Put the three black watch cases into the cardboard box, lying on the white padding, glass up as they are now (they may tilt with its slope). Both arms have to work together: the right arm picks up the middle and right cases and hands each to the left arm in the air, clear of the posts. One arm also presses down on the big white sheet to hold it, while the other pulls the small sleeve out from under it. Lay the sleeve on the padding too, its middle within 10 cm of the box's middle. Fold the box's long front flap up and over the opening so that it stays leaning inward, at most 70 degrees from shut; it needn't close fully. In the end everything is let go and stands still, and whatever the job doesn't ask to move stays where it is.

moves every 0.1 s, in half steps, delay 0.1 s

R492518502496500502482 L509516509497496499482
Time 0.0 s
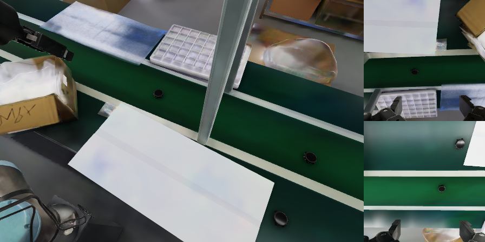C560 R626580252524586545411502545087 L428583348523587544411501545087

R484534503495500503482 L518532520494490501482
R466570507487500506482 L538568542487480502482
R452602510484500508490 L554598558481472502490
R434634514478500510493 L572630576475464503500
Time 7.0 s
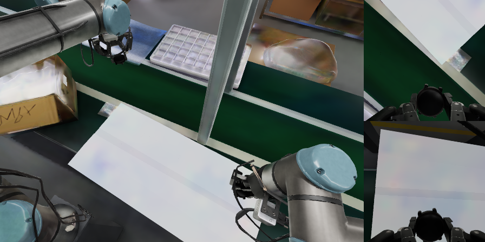C560 R541650282483598508412481543045 L436634399500600500405500470044

R337428567509500518490 L280466494
R337428567509500518490 L280476494
R337428567509500518490 L278482495500504500490
R338428569509500518490 L278490495
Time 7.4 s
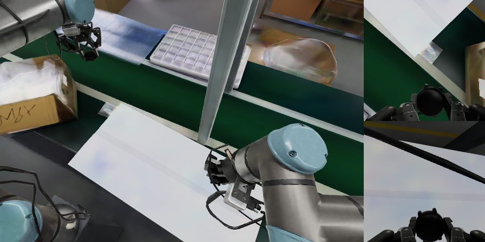C560 R524643289477597511413474542045 L413631398500600500404500472044

R338428569509500518490 L278496495
R338428569509500518490 L278500495
R338428569509500518490 L278504495
R338428569509500518490 L278506495
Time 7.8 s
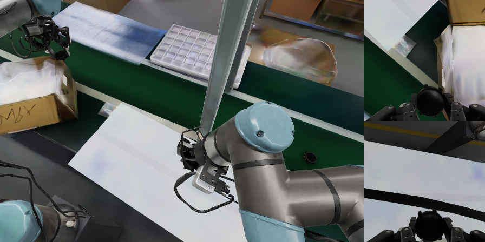C560 R503633298469594515416465541045 L383631398500600499404500473044

R338428569509500518490 L279506497
R338430569509500518490 L288514497
R340430568509500518490 L300524498
R352436562508500516490 L348550497
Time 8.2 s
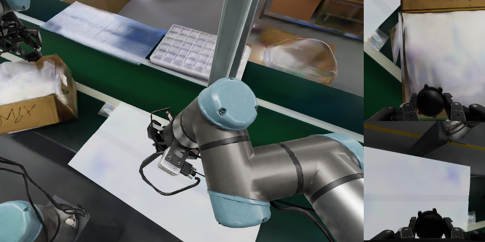C560 R486626305463591518418459540045 L360632398500600499404500473044

R367442555507500514490 L393574498
R391454546506500513490 L437578499
R413462535504500509490 L466578499
R441474524503500507490 L484556499
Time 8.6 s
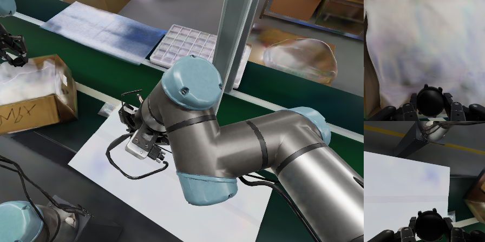C560 R469618312457588521421452538045 L345640398500600500404500473044

R461484516 L493536499
R477492509 L496520500
R487496504 L497510499
R493498503 L498504501
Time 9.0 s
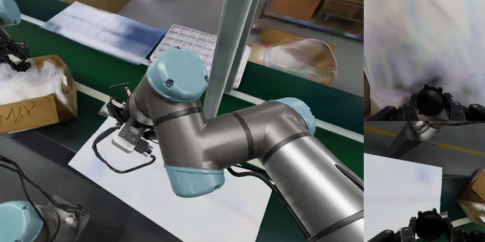C560 R465616314456587522422451538045 L344645398500600500404500473044

R496498502
R496500502
L500496500
L500496500
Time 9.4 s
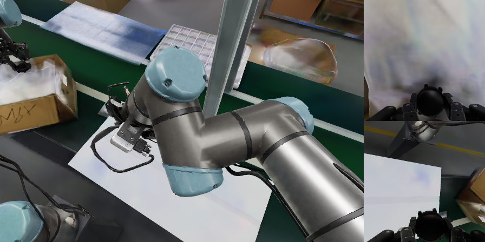C560 R464616314455587522422450538045 L344645398500600500404500473044

L500496500
L500496500
L500496500
hold
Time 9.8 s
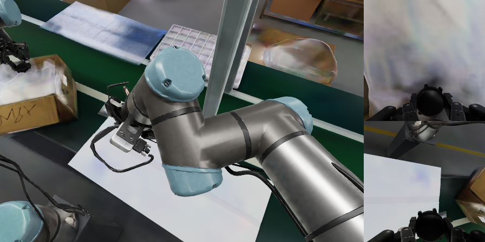C560 R464616314455587522422450538045 L344645397500600500404500473044

hold
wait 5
L500500500500500500524
L500500500500500500524
L500500500500500500524
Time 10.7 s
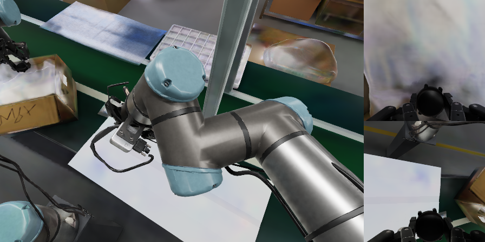C560 R464616314455587522422450538045 L344645397500600500404500473044

L500502500500500500524
L500480500500500500517
L500460500
L515420490497496499500
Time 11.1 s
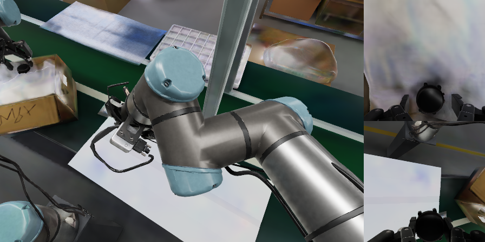C560 R464616314455587522422450538045 L344644397500600500404500473068

L528384480496494495500
L570382451489484490500
L608390424481478484500
L639410400477470480500
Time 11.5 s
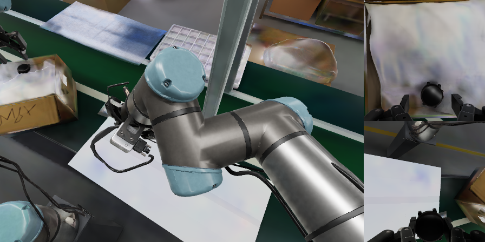C560 R464616314455587522422450538045 L349631394503600497405502469068

L659428384471466476500
L671440376470464474500
L677450369467462473500
L680452367467462473500
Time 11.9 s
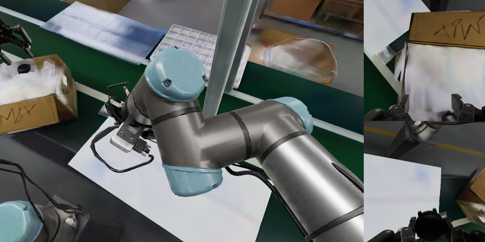C560 R464616314455587522422450538045 L365623383512599488410506457068

L682454366467462473500
L682454366467462473500
L682454366466462474500
L680454367466462474500
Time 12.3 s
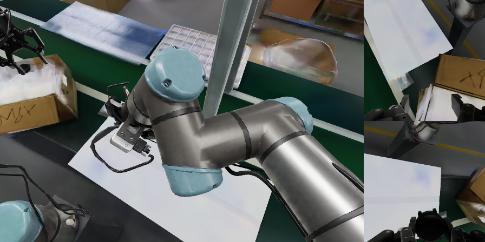C560 R464616314455587522422450538045 L387618367526594479419509443068

L680454367465462473500
L680454367465460473500
L680454367467460472500
L680454367467460473500
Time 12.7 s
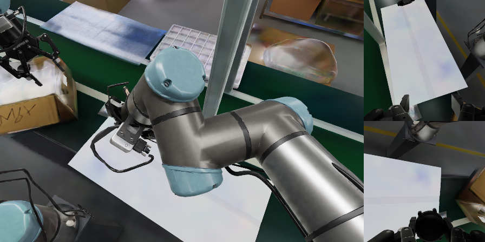C560 R464616314455587522422450538045 L409612351540587472430509429068

L680454367467462473500
L679454368467462473500
L677456369467464473500
L668468378469468477500
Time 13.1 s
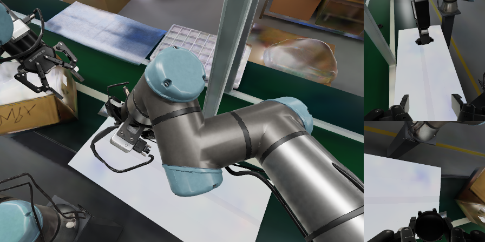C560 R464616314455587522422450538045 L431607336554578469444506418068

L659480386472472478500
L628502410480480485500
L598518431486486489500
L563520456493492495500
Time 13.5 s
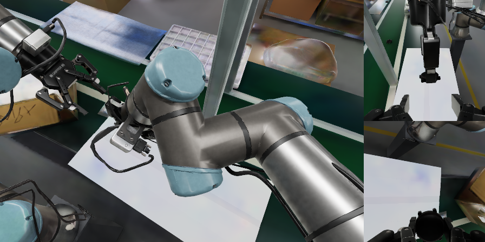C560 R464616314455587522422450538045 L449604323565569468455501411068

L538516473496496497500
L520510486
L510506493
L505504496
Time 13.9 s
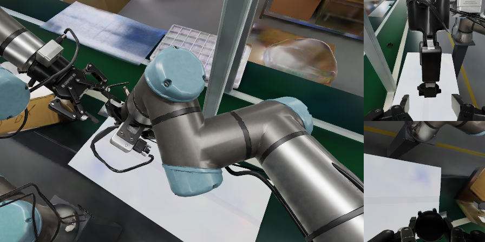C560 R464616314455587522422450538045 L455606319567567468457500410068

L503502496
hold
hold
hold
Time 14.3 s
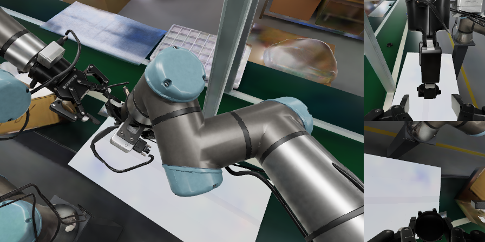C560 R464616314455587522422450538045 L456606318567567468457500410068

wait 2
L509510496
L518518491
L536534483
L549546477
L554550474
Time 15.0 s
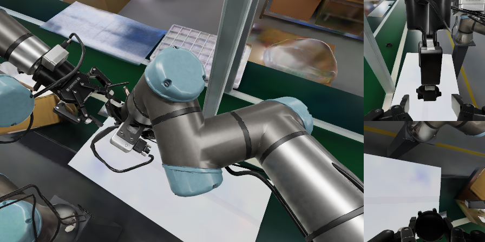C560 R464616314455587522422450538045 L458608317567567468457500410068

L553550472
L546544476
L540540481
L527528487
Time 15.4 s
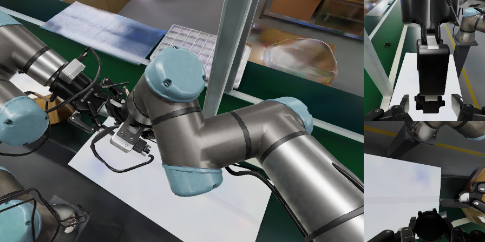C560 R464616314455587522422450538045 L464614314567567468457500410068

L518520491
L509512496
L504506498
L502504499
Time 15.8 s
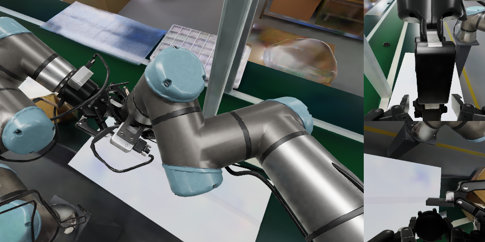C560 R464616314455587522422450538045 L467616313567567468457500410068

hold
hold
hold
hold
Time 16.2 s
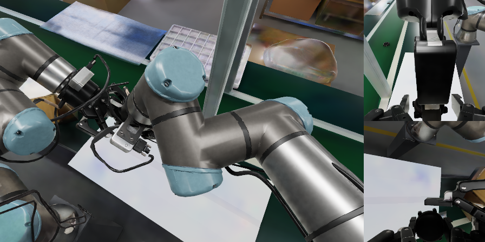C560 R464616314455587522422450538045 L467617312567567468457500410068

hold
L500498500500500500460
L500498500500500500460
L500498500500500500460
hold
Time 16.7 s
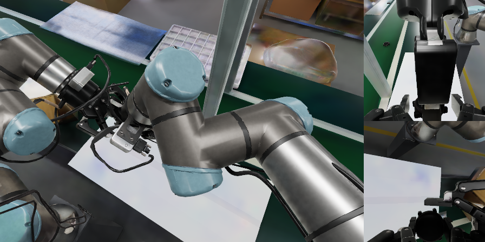C560 R464616314455587522422450538045 L467617313567567468457500410060

L500498500497500499460
L500498500497500499460
R501498502500500500523 L500498500497500499460
R501498502500500500523
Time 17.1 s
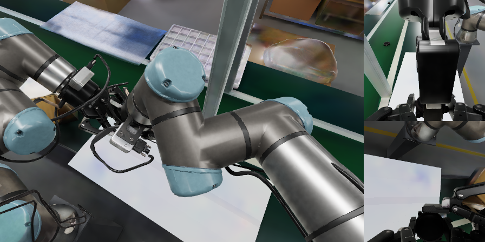C560 R464616314455587521422450538045 L467617313567567468457500410052

R501498502500500500523
R501498502500500500524
R510482497500500500522
R520466491500500500507
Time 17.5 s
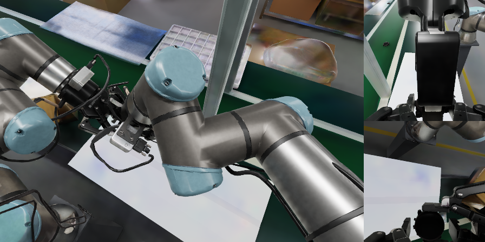C560 R464616314455587522422450538064 L467617313567567468457499410052

R557452484499500498500 L480498509
R590442479498500496500 L460500519
R632470484496500491500 L420500541
R664504486494500487500 L384502560
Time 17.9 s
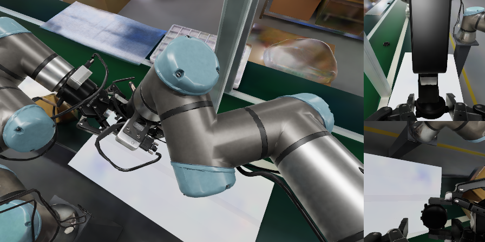C560 R471610313456587522421451538068 L464617314567567468457499410052

R684536492493500486500 L353504582
R699556494492500484500 L332506598
R704568496490500485500 L322512614
R707572496490500483500 L318514625
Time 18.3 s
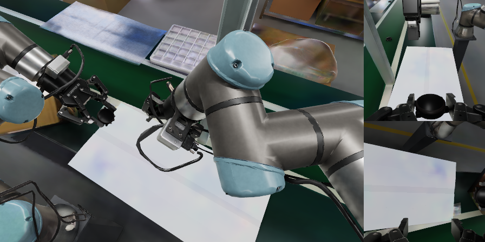C560 R491613313461590519419456539068 L449617323567567468457499410052

R709574496490500483500 L319520635500502500490
R709574496490500483500 L321524641
R709576496491500482500 L324528646
R709576497491498482500 L326530650
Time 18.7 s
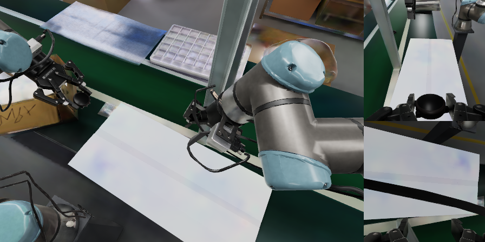C560 R516622313467593516416464541068 L428619339567567468457499410052

R709576497491498482500 L326532652
R709576497491500482500 L326532652500502500490
R709576496490500483500 L327532654
R709578496490500483500 L327532654
